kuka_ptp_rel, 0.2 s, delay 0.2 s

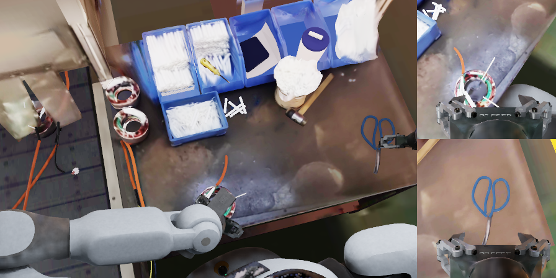R joints -38 -27 -42 107 123 -36 12, 216 -609 121, 16 -8 -98, -47 -88 -1, 101. L joints -30 -62 84 -133 -131 34 -49, 248 -47 162, 14 -32 -94, -91 -42 1, 101. Camera 111 64 1253, 31 -14 -94, -42 -91 0

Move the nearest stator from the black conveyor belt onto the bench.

END
